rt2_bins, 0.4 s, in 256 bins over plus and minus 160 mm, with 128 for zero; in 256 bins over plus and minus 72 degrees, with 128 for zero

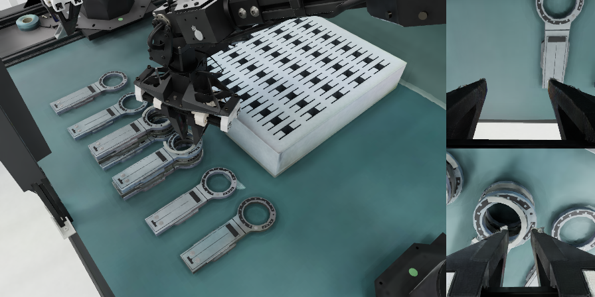R -100 -37 64, 0 1 -100, 43 -90 -1, 16. L -154 275 135, 0 1 -100, 0 -100 -1, 49. Camera -301 -386 510, 39 51 -77, 79 -62 -1

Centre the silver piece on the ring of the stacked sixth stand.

0 128 128 127 128 128 128 198 128 128 128 128 128 128 61
